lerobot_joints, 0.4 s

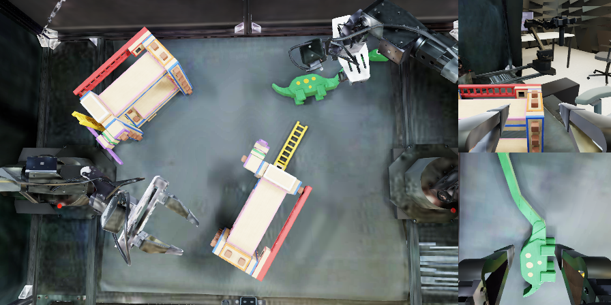R joints -52 9 12 4 70 -63, 283 -221 107, -6 1 -100, -98 -20 6, 49. L joints 1 -29 61 52 -39 -42, -105 124 253, -49 -87 -9, -87 49 -1, 53. Camera -6 5 862, 10 6 -99, 0 -100 -6
{"right_j1.pos": -51.7, "right_j2.pos": 9.0, "right_j3.pos": 12.2, "right_j4.pos": 3.6, "right_j5.pos": 70.3, "right_j6.pos": -63.5, "right_grip.pos": 81, "left_j1.pos": 0.8, "left_j2.pos": -28.9, "left_j3.pos": 61.5, "left_j4.pos": 52.2, "left_j5.pos": -39.2, "left_j6.pos": -41.6, "left_grip.pos": 87}

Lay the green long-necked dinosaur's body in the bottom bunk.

{"right_j1.pos": -51.2, "right_j2.pos": 11.6, "right_j3.pos": 13.3, "right_j4.pos": 3.7, "right_j5.pos": 69.2, "right_j6.pos": -63.6, "right_grip.pos": 80, "left_j1.pos": 0.8, "left_j2.pos": -28.9, "left_j3.pos": 61.5, "left_j4.pos": 52.2, "left_j5.pos": -39.2, "left_j6.pos": -41.6, "left_grip.pos": 89}
